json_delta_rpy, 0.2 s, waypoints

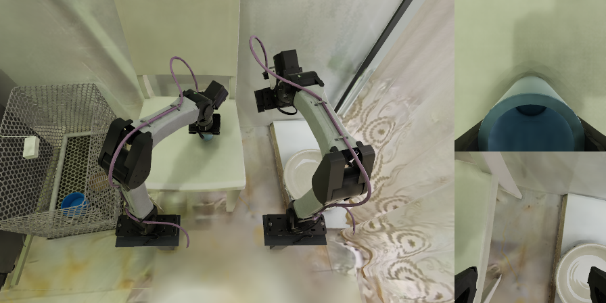R 370 -168 546, 48 11 -87, 22 -98 0, 83. L 325 57 442, 30 0 -95, -5 -100 -1, 54. Camera -172 -3 1232, 46 -2 -89, -1 -100 2

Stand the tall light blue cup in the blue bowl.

{"right": {"position": {"x": -0.1, "y": 0.0, "z": -0.2}, "grip": 0.94}, "left": {"position": {"x": 0.8, "y": -1.4, "z": 1.0}, "rotation": {"roll": 0.0, "pitch": 0.1, "yaw": -0.1}, "grip": 0.15}}
